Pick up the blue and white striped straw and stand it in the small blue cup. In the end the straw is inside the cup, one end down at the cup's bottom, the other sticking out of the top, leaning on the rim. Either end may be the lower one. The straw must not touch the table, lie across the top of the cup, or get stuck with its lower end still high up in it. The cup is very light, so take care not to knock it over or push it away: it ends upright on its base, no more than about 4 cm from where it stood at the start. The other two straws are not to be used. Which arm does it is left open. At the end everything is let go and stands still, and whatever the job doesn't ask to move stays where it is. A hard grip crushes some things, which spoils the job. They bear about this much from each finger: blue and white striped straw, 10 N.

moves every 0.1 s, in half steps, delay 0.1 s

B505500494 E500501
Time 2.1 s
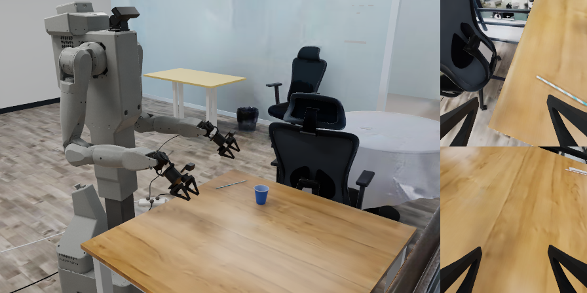C521 R471701624571559461463484408089e334674689 L522705760576561477461514409089e379674809 E500551

B510500492
B515500490
B518500489
B520500489
B520500489
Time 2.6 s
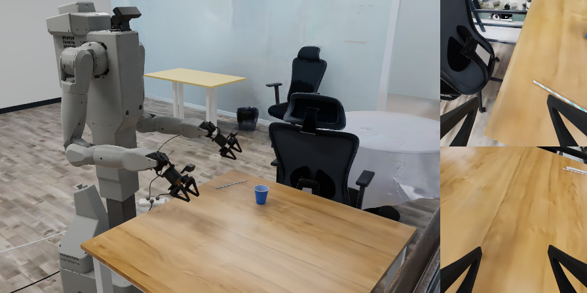C521 R471701620570559460461484409089e335674688 L526705756575561475459514410089e383674808 E500551

B520499488
B520499488
B520499488
B520499488
B520499489
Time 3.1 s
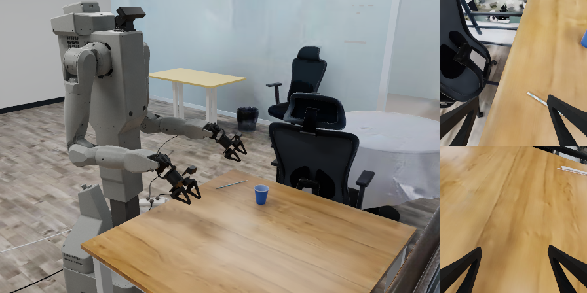C521 R473701615569559458459484410089e339674687 L531705748575561473456514411089e391674805 E500551

B519499489
B519499489
B519499488
B520499488
B520498488
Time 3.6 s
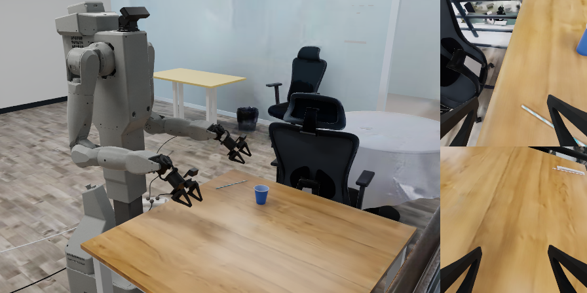C521 R474701609567559456456484412089e342674685 L537705741574561471454514412089e398674802 E500551

B515498492
B510498496
B505499499
hold
hold
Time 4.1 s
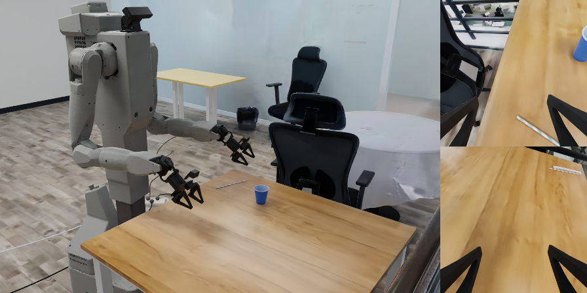C521 R475701605566559454454484412089e345674684 L540705736573561469452514413089e402674800 E500551

hold
L494498496501508497500
L488498495499514494500
L477496494502526490500
L469498496504536487500
L461496495508546485500
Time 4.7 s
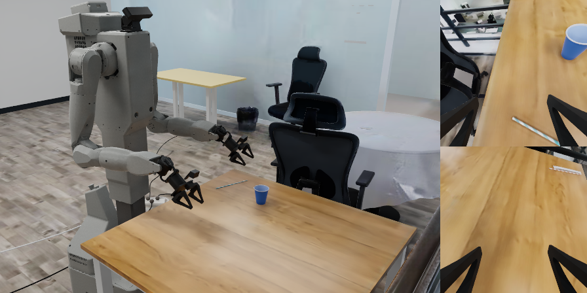C521 R475701605566559454454484412089e345674684 L537704732571557459442515420089e403673806 E500551

L458496497510550484500
L457496495512550485500
L458496492515550486500
L459496490518552486500
L459494490520552487500
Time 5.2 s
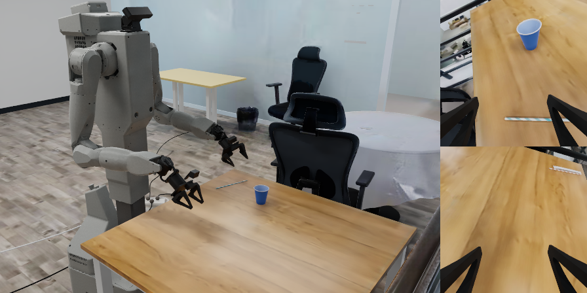C521 R475701605566559454454484412089e345674684 L525704728554554435416529454089e410666829 E500551

L467492492523550488500
L473488491523550488500
L475488490526548489500
L478490493528546490500
L479490490529546492500
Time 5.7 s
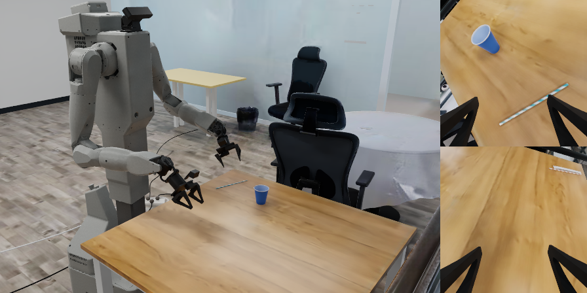C521 R475701605566559454454484412089e345674684 L513705725527566429408540502089e425657842 E500551

L484490490531544491500
L492488493533542490500
L494488492534540492500
L496490493537538492500
L500492491538536491500
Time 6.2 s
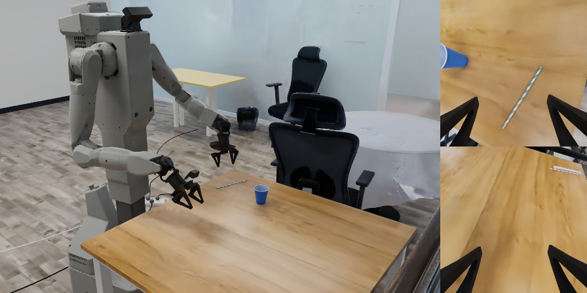C521 R475701605566559454454484412089e345674684 L505706723505584446420535548089e443649842 E500551

L503494492540534491500
L505496493541534492500
L506498490544532493500
L509498486543530491500
L504504482537524492500
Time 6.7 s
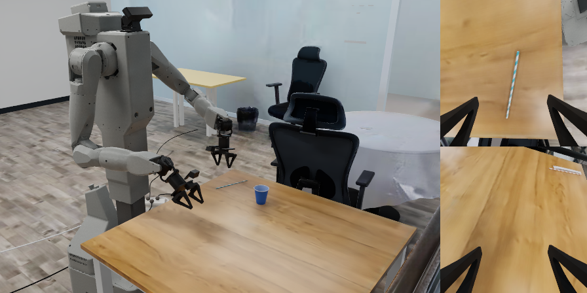C521 R475701605566559454454484412089e345674684 L503708725498598483440513579089e458645832 E500551

L505510484529518494500
L506522490514508497500
L503532494
L500524500e504498498
L498514505e505494502
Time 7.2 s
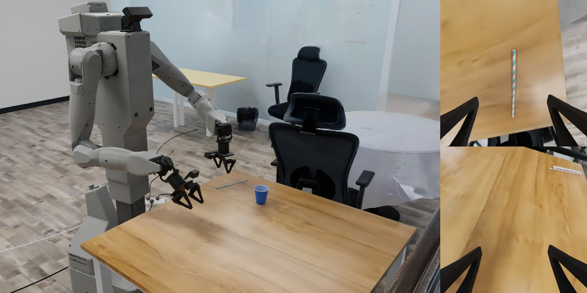C521 R475701605566559454454484413089e345674684 L503713721500600499449501586089e463646822 E500551

hold
L511494499
L508494498
L504496500
hold
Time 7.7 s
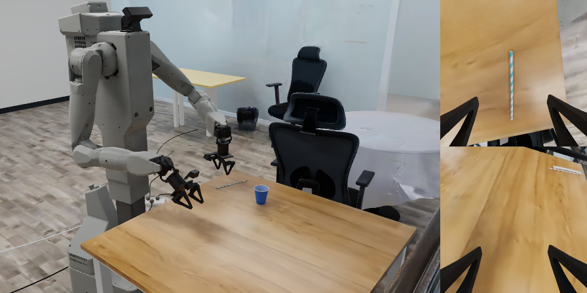C521 R475701605566559454454484413089e345674684 L502714722499600500450500586089e464646822 E500551

hold
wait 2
L505514502499500498460
L511526503501502497460
L512548505502502499460
L508560503503502501478
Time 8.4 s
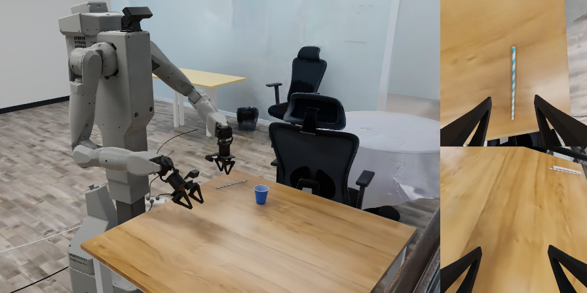C521 R475701605566559454454484413089e345674684 L505717723501600499449501586047e463646821 E500551

L502566499501502502493
L493566495
L490556498
L491546500
L493532499
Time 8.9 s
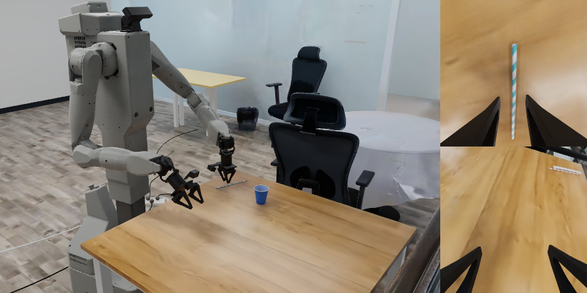C521 R475701605566559454454484413089e345674684 L507730723501600500449501586033e462649818 E500551

L495522498
L495518498
L495516498
L493514499
L492512497
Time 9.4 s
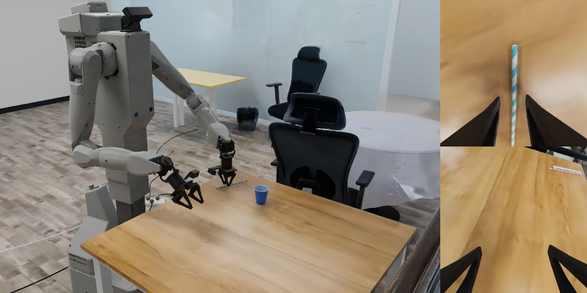C521 R475701605566559454454484413089e345674684 L507734723501600500449501586033e461650817 E500551

L492510497
L493508499
L493506499
L493506499
L493506499
L493506499
L495504498
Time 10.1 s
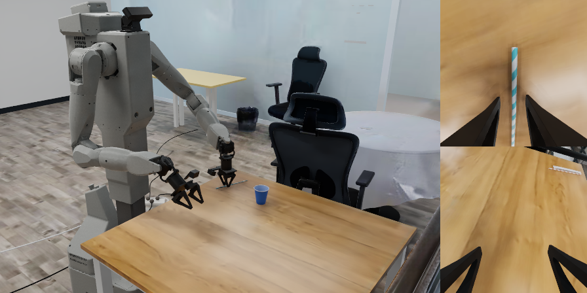C521 R475701605566559454454484413089e345674684 L507735723501600500449501586033e461650816 E500551

L497502499
hold
hold
hold
L500502500500500500475
L500504500500500500475
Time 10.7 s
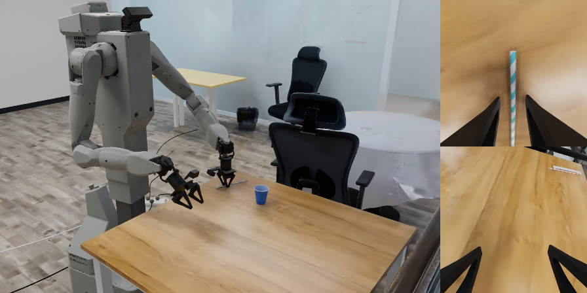C521 R475701605566559454454484413089e345674684 L506736723500600500450500586027e460650816 E500551

L502502499499500498487
L497502504
L496498502
L496500502
L496500502
L497500504
L497492504
L496484502
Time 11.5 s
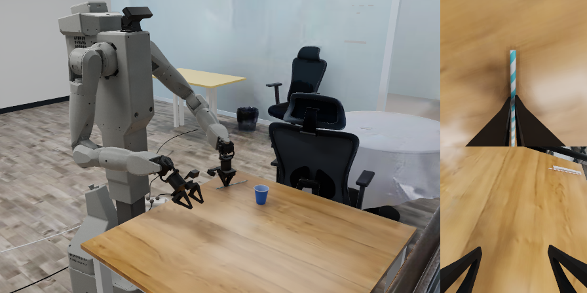C521 R475701605566559454454484413089e345674684 L507735723501600499450501587005e460650816 E500551

L497460499498498501500
L503438501496494502500
L511408499487486505500
L515388494479480507500
L521376489472470510500
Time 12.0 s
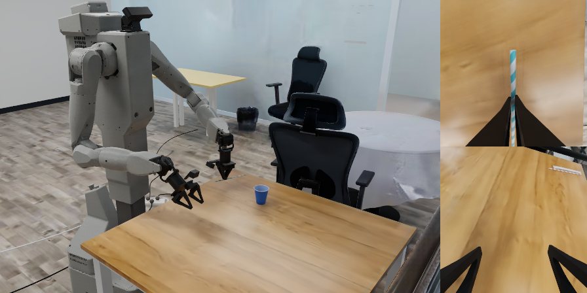C521 R475701605566559454454484413089e345674684 L505721720498600493445505584005e461648820 E500551

L521378485467464515500
L519398476464464518500
L518414470463464519500
L521430462464462521500
L524444459465464523500
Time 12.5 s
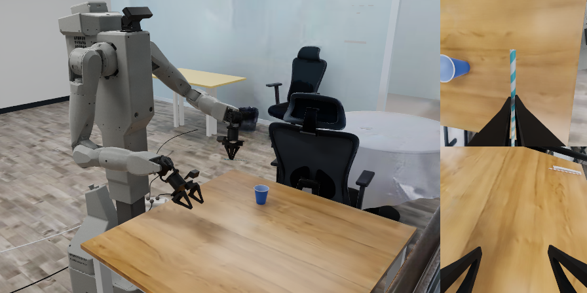C521 R475701605566559454454484413089e345674684 L514693715493592461421519558005e460646827 E500551

L526454446464464526500
L528462441464464526500
L532476441465464527500
L535480437465464529500
L534490440469468527500
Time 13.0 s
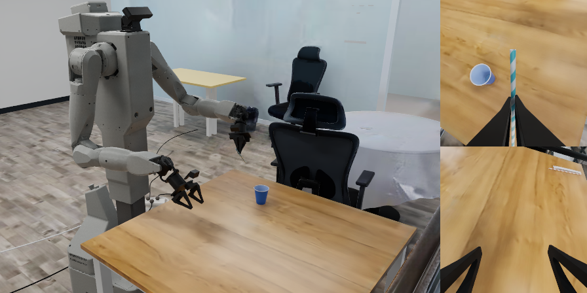C521 R475701605566559454454484413089e345674684 L523681702494572431404514523005e454654819 E500551

L529494442472472524500
L521498458480480517500
L511502469487486514500
L505500484494494505500
L503498496
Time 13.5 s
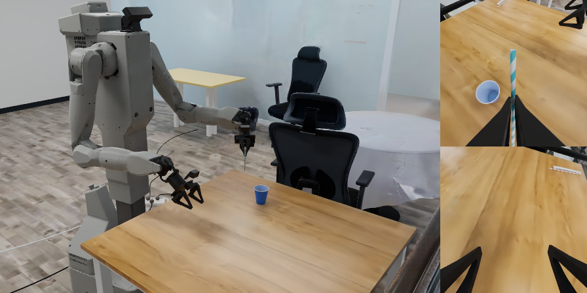C521 R475701605566559454454484413089e345674684 L529680691498558418400502504005e448661806 E500551

L504498503
L504498503
L504498503
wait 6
L515492481496496500500
L532486461491490500500
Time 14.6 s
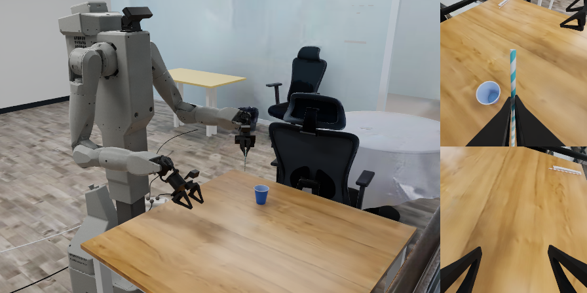C521 R475701605566559454454484413089e345674684 L530680691499557418400501503005e448661803 E500551

L561474430481480498500
L568462397474476498500
L568472393468470499500
L563484400465468498500
L542522429472476499500
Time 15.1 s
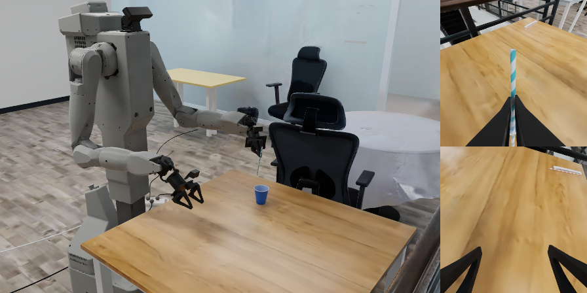C521 R475701605566559454454484412089e345674684 L548674676520541411402503480005e448661787 E500551

L522556451482484500500
L504576478492494502500
L501586497
L496576506
L497568504
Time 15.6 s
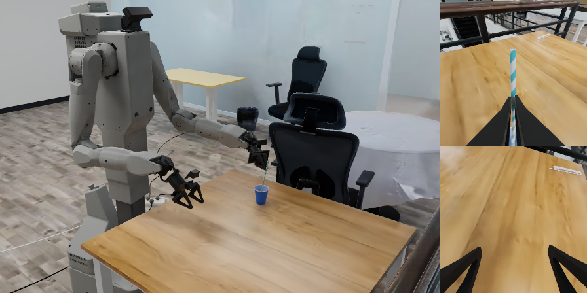C521 R475701605566559454454484412089e345674684 L552690668529531409405500470005e445662774 E500551

L496550500
L499536498
L497522495
L498510492
L498502492
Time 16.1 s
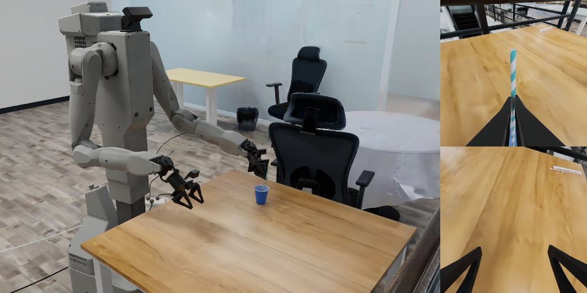C521 R475701605566559454454484412089e345674684 L553701670529532410405499469005e445662773 E500551

L498498492
L498496492
L496496493
L497496495
hold
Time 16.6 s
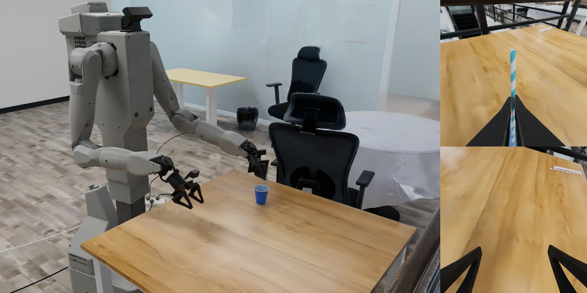C521 R475701605566559454454484412089e345674684 L552701670529531410405499470005e445662773 E500551

hold
hold
L500500500500500500540
L500500500500500500540
L500500500500500500533
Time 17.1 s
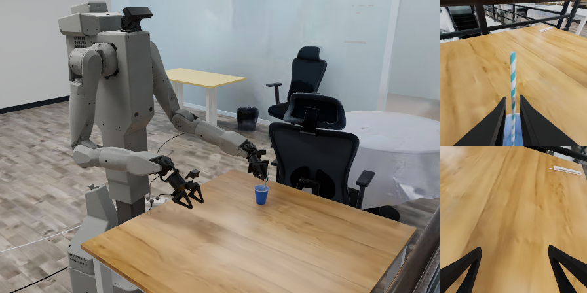C521 R475701605566559454454484412089e345674684 L552701670529531410405499470027e445662773 E500551

L500500500500500500514
L500500500500500500505
hold
hold
hold
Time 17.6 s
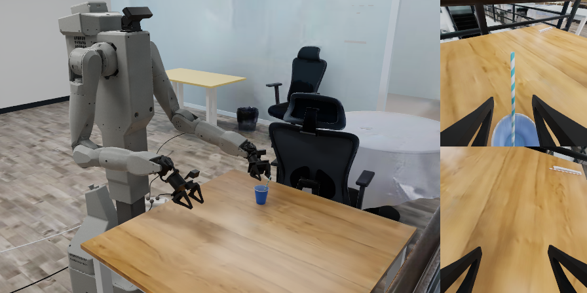C521 R475701605566559454454484412089e345674684 L552701670529531410405499470049e445662773 E500551

L496490513
L491480527
L484468551
L480468575
L483470581
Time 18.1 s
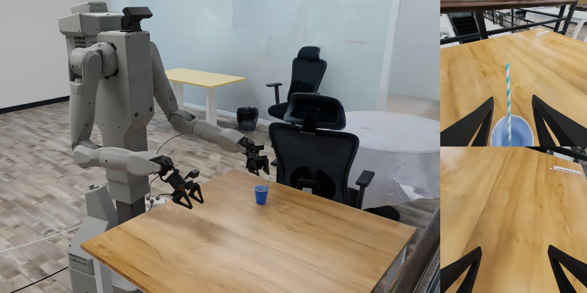C521 R475701605566559454454484413089e345674684 L550694673528530409404500470049e442664777 E500551

L482474570
L485482546
L488486529
L493498513
L496500505
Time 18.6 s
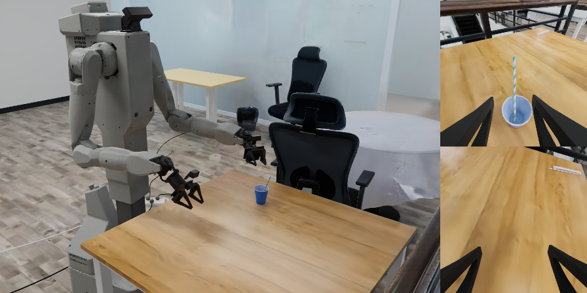C521 R475701605566559454454484413089e345674684 L548689686529531410405501469049e437667788 E500551

L497502504
L497504504
L497504504
L498502501
L498502501
hold
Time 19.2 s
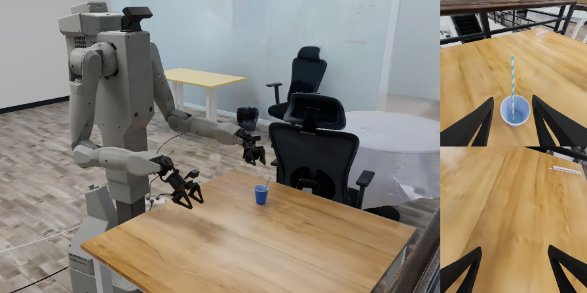C521 R475701605566559454454484413089e345674684 L547689686529531409405500470049e437667789 E500551

hold
hold
hold
hold
hold
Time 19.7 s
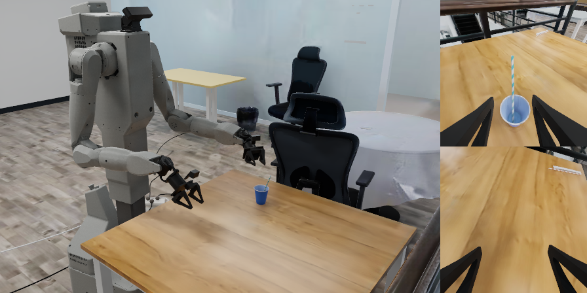C521 R475701605566559454454484413089e345674684 L547689686529531409405500470049e437667789 E500551

hold
hold
hold
hold
hold
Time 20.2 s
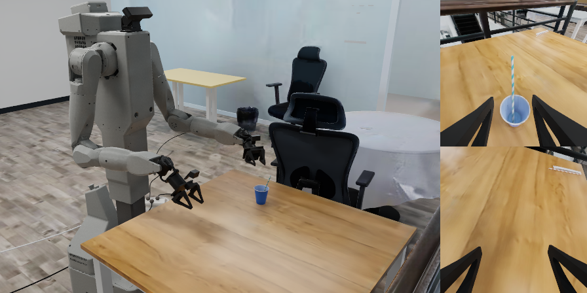C521 R475701605566559454454484413089e345674684 L547689686529531409405500470049e437667789 E500551

done
